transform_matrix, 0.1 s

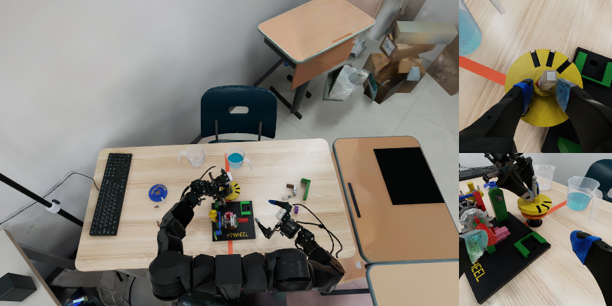R 274 -142 130, 65 75 -14, 76 -66 0, 91. L 393 -10 85, 26 -65 -71, -92 -39 1, 24. Camera -87 -10 1242, 50 0 -87, -3 -100 -2
right matrix: 0.092 0.755 0.649 0.274 0.111 -0.656 0.747 -0.142 0.990 0.003 -0.144 0.130; gripper: 0.091
left matrix: 0.281 -0.923 0.264 0.393 -0.652 -0.385 -0.653 -0.010 0.704 0.011 -0.710 0.085; gripper: 0.024

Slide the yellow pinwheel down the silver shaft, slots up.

right matrix: 0.092 0.755 0.650 0.275 0.111 -0.656 0.747 -0.142 0.990 0.004 -0.144 0.130; gripper: 0.092
left matrix: 0.280 -0.923 0.265 0.393 -0.658 -0.386 -0.646 -0.009 0.699 0.006 -0.716 0.086; gripper: 0.036
